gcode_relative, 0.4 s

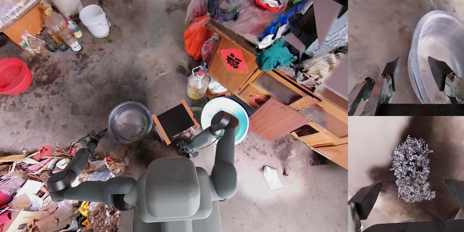R 288 -105 35, 15 8 -98, -53 85 -1, 94. L 444 542 152, 74 -19 -65, 20 -86 47, 45. Camera 58 -11 1569, 31 -1 -95, -6 -100 -1

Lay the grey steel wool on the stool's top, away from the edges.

T1 G91 G1 X0.4 Y1.1 Z-8.8 A0.0 B0.1 C0.2 S53.6
T2 G91 G1 X0.0 Y0.0 Z0.0 A0.0 B0.0 C0.0 S45.2
